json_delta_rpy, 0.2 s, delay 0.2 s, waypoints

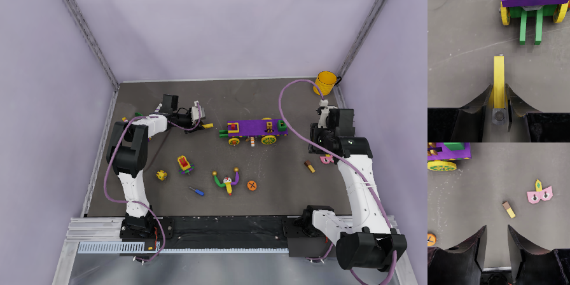R 249 -319 184, 60 -3 -80, -4 -100 1, 28. L 434 102 52, 23 -84 -49, -97 -15 -19, 14. Camera -162 12 954, 49 4 -87, 0 -100 -4

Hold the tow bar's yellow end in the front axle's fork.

{"right": {"position": {"x": -0.3, "y": -0.3, "z": -0.2}, "rotation": {"roll": -0.2, "pitch": 0.1, "yaw": -0.2}, "grip": 0.32}, "left": {"position": {"x": -30.7, "y": -36.6, "z": 18.7}, "rotation": {"roll": -1.5, "pitch": -7.8, "yaw": -6.9}, "grip": 0.00}}
